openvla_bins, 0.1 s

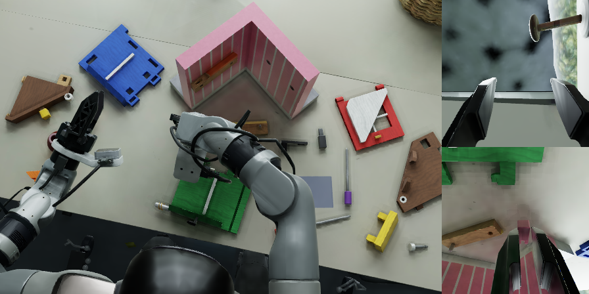R -37 -27 929, 2 2 100, -96 -28 2, 11. L -211 -86 817, 47 -88 -5, -11 -11 99, 56. Camera 936, 0 -25 -97

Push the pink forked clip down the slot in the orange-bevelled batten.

129 126 125 125 121 140 0 128 128 128 128 128 128 176
